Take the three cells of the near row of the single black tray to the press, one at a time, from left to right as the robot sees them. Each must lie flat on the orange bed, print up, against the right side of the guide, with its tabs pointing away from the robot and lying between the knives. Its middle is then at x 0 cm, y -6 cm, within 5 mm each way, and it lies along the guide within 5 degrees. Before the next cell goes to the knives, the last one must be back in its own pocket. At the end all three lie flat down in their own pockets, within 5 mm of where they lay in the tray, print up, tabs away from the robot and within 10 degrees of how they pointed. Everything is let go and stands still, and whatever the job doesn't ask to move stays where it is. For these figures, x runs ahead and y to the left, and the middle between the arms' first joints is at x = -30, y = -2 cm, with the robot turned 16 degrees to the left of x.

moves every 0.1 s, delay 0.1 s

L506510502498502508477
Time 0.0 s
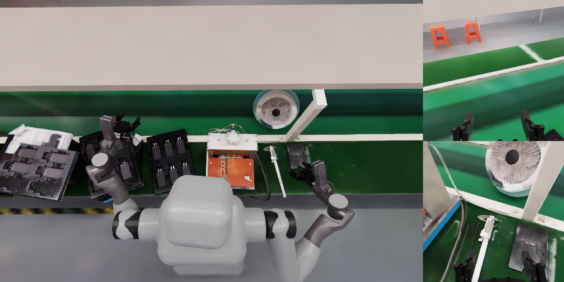C569 R598765315469557576593502537070e568741203 L403730367525526593596503474071e413758243

L512519503497504516477
L517524502496506519484
L518525501495507519500
L517523500495508519500
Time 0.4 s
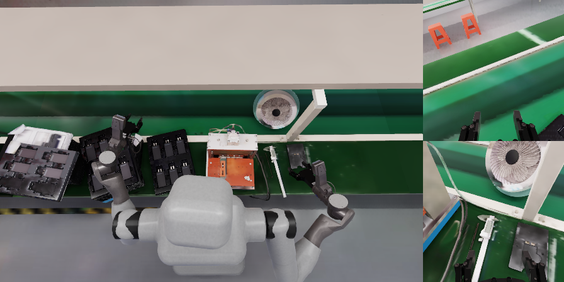C569 R598765315469557576593502537070e568741203 L408737368523535591592521468049e408757240

L517522499495508518500
L516522498495508518500
L517521497495509518500
L517520495496510518500
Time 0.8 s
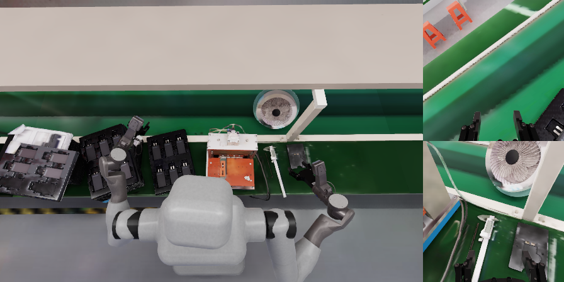C569 R598765315469557576593502537070e568741203 L414746368522548585580540457049e398752239

L517520494495511518500
L516520492495511517500
L515517492495511517500
L515516490495512517500
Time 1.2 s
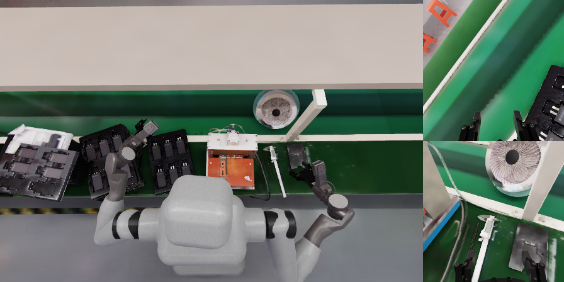C569 R598765315469557576593502537070e568741203 L420754365521559578561554443049e388746240

L515515490495512517500
L514515489495512516500
L513514488495513515500
L512513486495514515500
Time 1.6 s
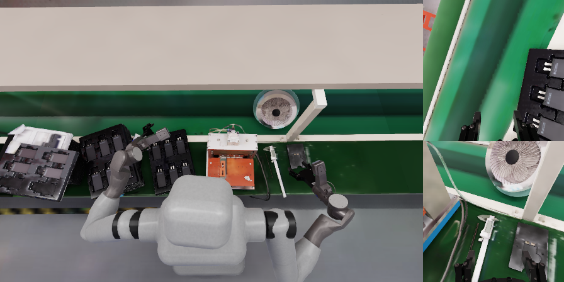C569 R598765315469557576593502537070e568741203 L425761361518569570538561430049e379738244

L511512486495514515500
L511511485495514515500
L510510484495514514500
L509509483495515513500
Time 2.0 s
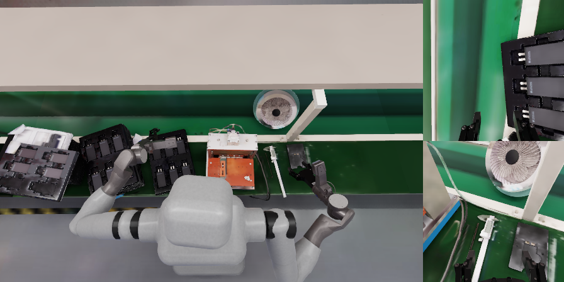C569 R598765315469557576593502537070e568741203 L430766355516578560510560420049e372731250

L508509482495515513500
L507509481494515513500e488477516
L507508481494516512500e489477517
L504506481495516512500
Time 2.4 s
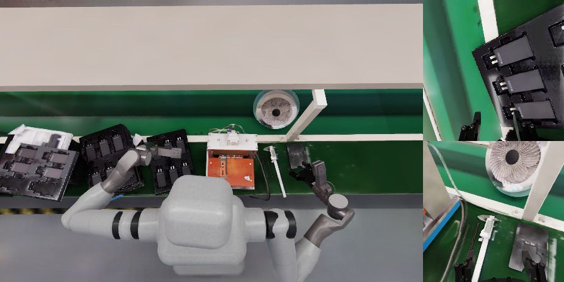C569 R598765315469557576593502537070e568741203 L433770347514586550483552416049e368724255

L505506480494516511500
L505506479494516511500
L504505479494516510500e494483512
L503505478494517509500e493479511
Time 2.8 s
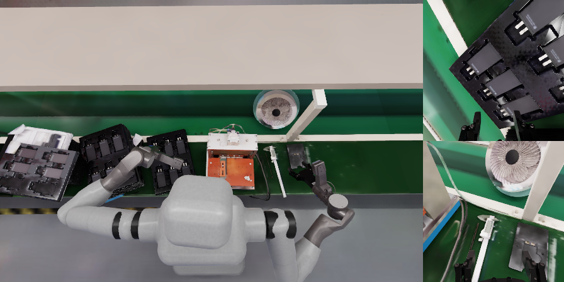C569 R598765315469557576593502537070e568741203 L435773339511592539457539419049e366719259

L500504479494517510500
L500505477493517509500
L502504477493517507500e496483509
L500504476493517507500
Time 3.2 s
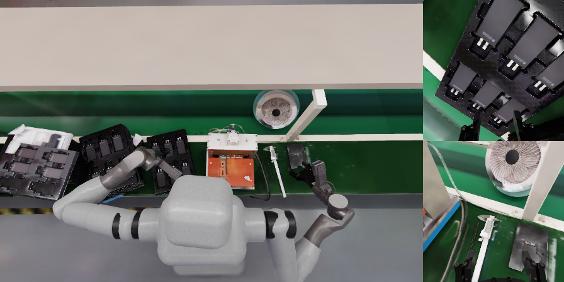C569 R598765315469557576593502537070e568741203 L436776329507596527434525429049e365714262

L497503478494518507500
L497503477493518506500
L496503476493517506500
L496502478494516506500
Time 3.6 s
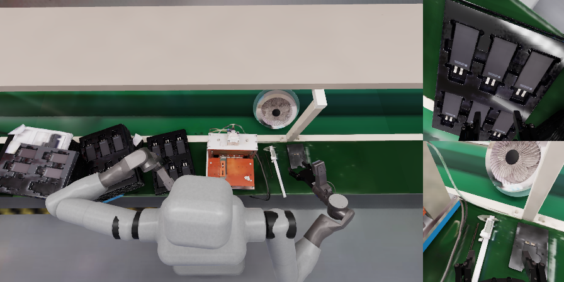C569 R598765315469557576593502537070e568741203 L436777319505599515416512447049e363706266

L496501482494514504500
L496501486496511503500
L496501494498506502500
L497500493498505502500
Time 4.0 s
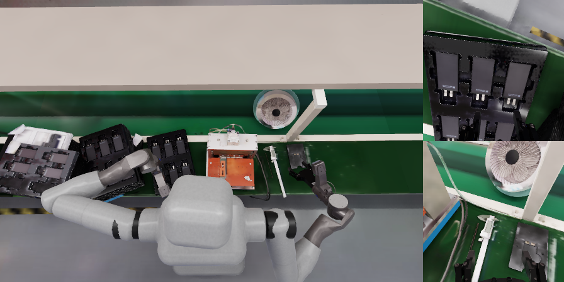C569 R598765315469557576593502537070e568741203 L435778312502600507408504462049e363700268

L497500493497505501500
L497500493498505501500
L497501494498505501500
L498501493498505501500
